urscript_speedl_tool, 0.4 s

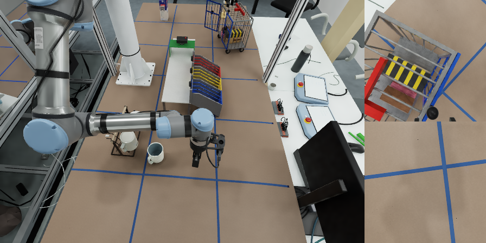R 66 808 370, 0 100 4, -20 4 -98, 88. L 353 647 1508, -1 100 0, -79 0 -62, 42. Camera 1007, 0 82 57, 100 0 0

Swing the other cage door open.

speedl(in_tool([-0.035, -0.090, -0.186, 0.00, 0.00, 0.00]), a=5) # right
rq_move(0) # right
speedl(in_tool([-0.001, 0.005, 0.083, 0.01, 0.02, -0.01]), a=5) # left
rq_move(179) # left
